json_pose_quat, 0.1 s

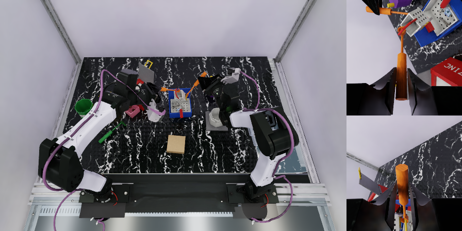R 469 -109 178, 94 35 -1, 23 -64 -73, 16. L 366 82 231, 42 -72 -55, -33 45 -83, 16. Camera -176 11 952, 51 1 -86, 0 -100 -1
{"right": {"position": [0.469, -0.109, 0.178], "rotation": [0.391, -0.691, 0.163, -0.586], "gripper": 0.016}, "left": {"position": [0.366, 0.082, 0.231], "rotation": [0.107, -0.254, 0.843, -0.461], "gripper": 0.016}}

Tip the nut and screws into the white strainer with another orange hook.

{"right": {"position": [0.461, -0.097, 0.159], "rotation": [0.382, -0.693, 0.173, -0.586], "gripper": 0.000}, "left": {"position": [0.363, 0.084, 0.252], "rotation": [0.115, -0.250, 0.842, -0.464], "gripper": 0.000}}
